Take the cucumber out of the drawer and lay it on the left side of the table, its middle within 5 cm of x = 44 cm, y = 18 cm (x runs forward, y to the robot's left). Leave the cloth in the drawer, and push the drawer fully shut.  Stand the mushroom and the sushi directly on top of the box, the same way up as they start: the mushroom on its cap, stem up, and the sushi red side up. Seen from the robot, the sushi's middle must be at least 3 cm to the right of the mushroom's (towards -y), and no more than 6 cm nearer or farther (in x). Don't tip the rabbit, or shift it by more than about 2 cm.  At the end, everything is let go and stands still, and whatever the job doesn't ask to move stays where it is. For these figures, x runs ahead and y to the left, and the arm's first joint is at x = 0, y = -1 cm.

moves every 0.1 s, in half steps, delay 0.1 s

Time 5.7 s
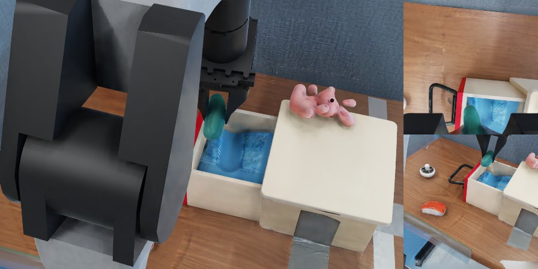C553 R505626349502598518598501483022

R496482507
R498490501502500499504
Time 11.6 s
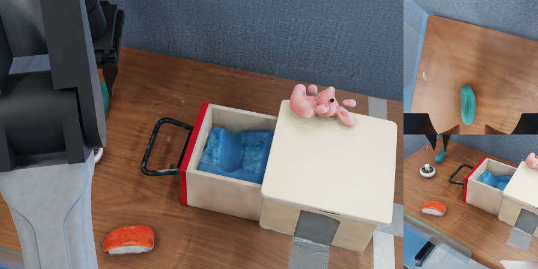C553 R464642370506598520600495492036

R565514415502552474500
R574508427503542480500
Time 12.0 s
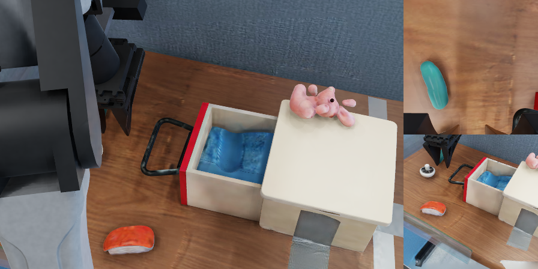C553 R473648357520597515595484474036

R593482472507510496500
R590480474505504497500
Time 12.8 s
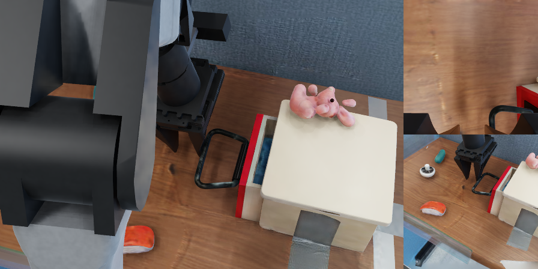C553 R499648349523596514593483467036

R551480483505494497500
R536480488505496497500
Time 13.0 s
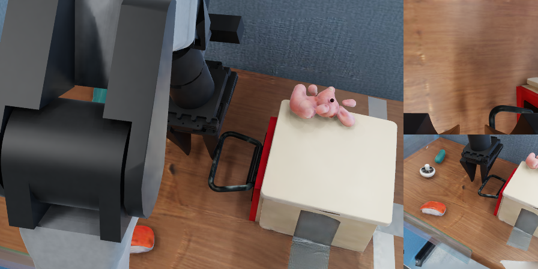C553 R502648348523596515593483468036

R523480491
R500472500503498495500
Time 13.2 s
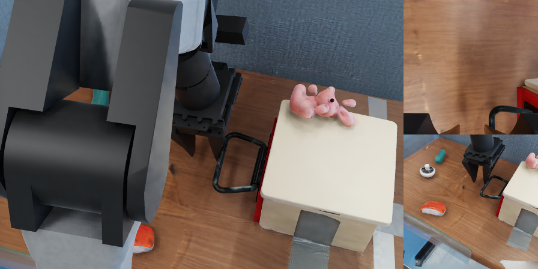C553 R502648348521597515594484469035

R477462509505496495500
R462452512507504496500
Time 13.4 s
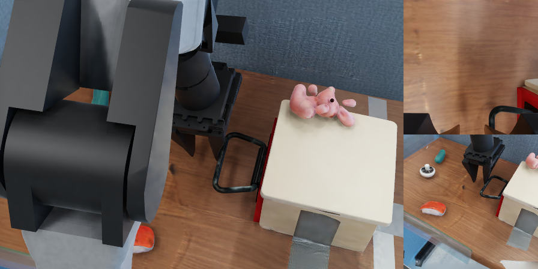C553 R502648347521597514594484470035

R455442518511510498500
R468422513519532505510
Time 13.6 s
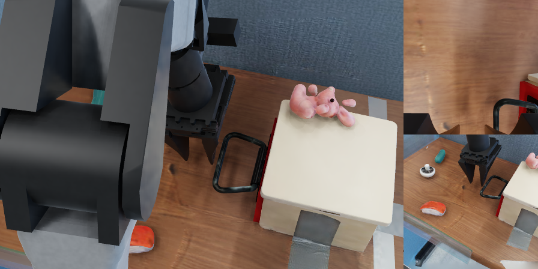C553 R497646346522597511593483469038

R486410499521550509510
R473430467518566510505
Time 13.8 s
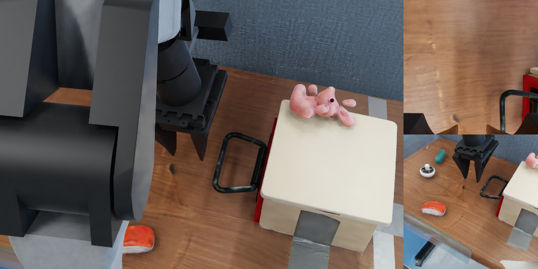C553 R495640344521597510590485459047

R453460448516574510500
R440486431512582511500
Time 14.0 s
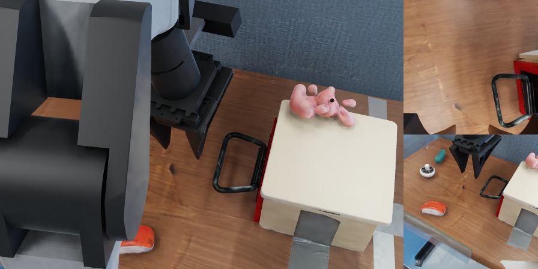C553 R493637343522597512584488447047

R437502420508584510500
R434506429510586509500
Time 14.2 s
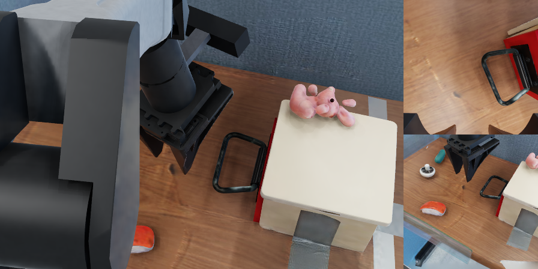C553 R488638335521598507572489431046

R437504434513588505500
R440504439516588504500
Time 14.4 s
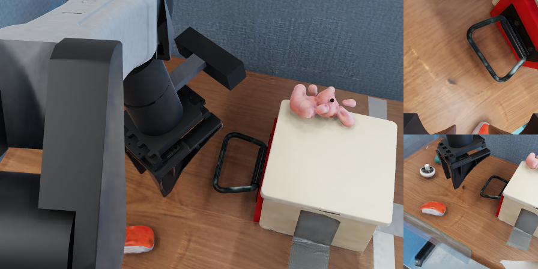C553 R483639330521598504557492418046

R442506439514588503500
R451506446514580503500
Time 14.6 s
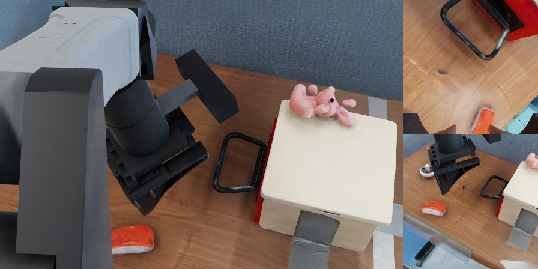C553 R477639324521598502539494408046

R459506456512572501500
R470504468510556500500
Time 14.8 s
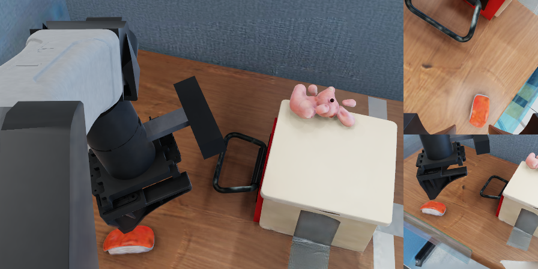C553 R474640321521598501523496403046

R478504479508544500500
R489502487506530499500
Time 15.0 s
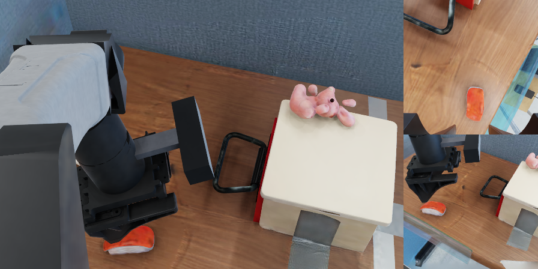C553 R472641320521598500512498401046

R494500488504518499500
R498498491502510499500
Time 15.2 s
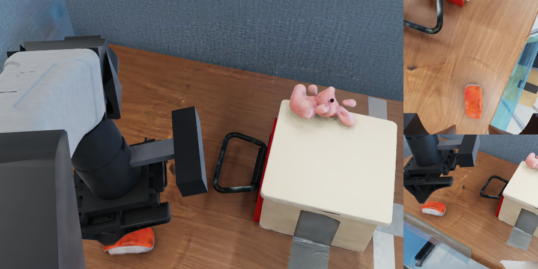C553 R471641320521598500506499400046

R498496489502506499500
R498496489
